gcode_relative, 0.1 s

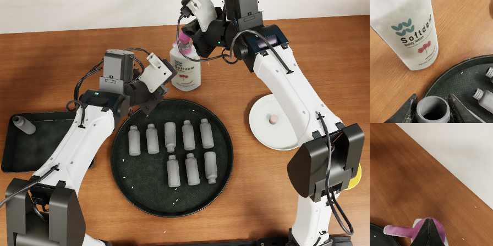R 516 2 276, 53 68 -51, 79 -62 0, 0. L 421 74 170, 49 -52 -70, -79 -60 -11, 28. Camera 24 20 891, 37 0 -93, -5 -100 -2

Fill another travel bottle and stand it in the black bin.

T1 G91 G1 X0.0 Y0.0 Z0.0 A0.0 B0.0 C0.0 S0.2
T2 G91 G1 X11.5 Y-6.8 Z1.6 A-1.8 B0.0 C1.6 S0.0
